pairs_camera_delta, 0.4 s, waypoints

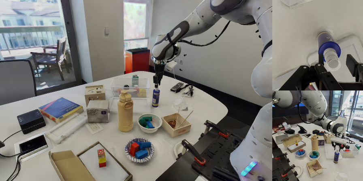R 156 -39 1060, -2 89 46, -48 40 -78, 46. Camera 648, 2 -88 -47

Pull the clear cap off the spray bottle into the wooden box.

position x=-2 y=+1 z=+4 rotation rx=+0.8 ry=+0.1 rz=+0.6 grip=+1
